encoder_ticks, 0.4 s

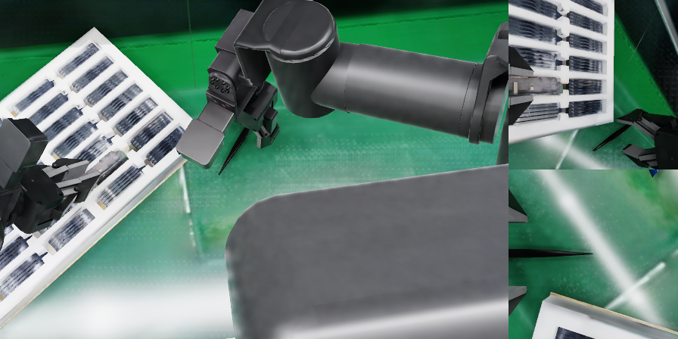R joints -59 -8 87 -66 29 7 74, 434 37 22, 0 0 -100, 59 81 0, 62. L joints 18 46 -1 -110 14 26 -39, 373 267 53, 46 -56 -69, -78 -63 0, 19. Camera 45 66 881, 35 -4 -94, -11 -99 0
1377,1954,3038,1294,2379,2131,2885,62,2256,2567,2031,792,2208,2346,1599,19

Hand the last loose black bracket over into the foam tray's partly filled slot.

1380,1959,3041,1308,2381,2125,2878,62,2252,2564,2026,802,2205,2340,1599,0
